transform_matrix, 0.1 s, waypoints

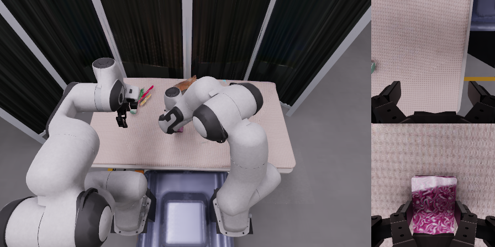R 422 44 26, 0 0 -100, -100 6 0, 52. L 319 256 288, -5 2 -100, -100 -3 5, 85. Camera -168 -29 1101, 49 1 -87, 1 -100 -1
right matrix: -0.056 -0.998 0.003 0.422 -0.998 0.056 -0.001 0.044 0.001 -0.003 -1.000 0.026; gripper: 0.052
left matrix: 0.025 -0.999 -0.046 0.319 -0.999 -0.026 0.023 0.256 -0.024 0.046 -0.999 0.288; gripper: 0.085

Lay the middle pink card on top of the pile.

right matrix: -0.043 -0.999 -0.003 0.421 -0.999 0.043 0.001 0.043 -0.001 0.003 -1.000 0.021; gripper: 0.040
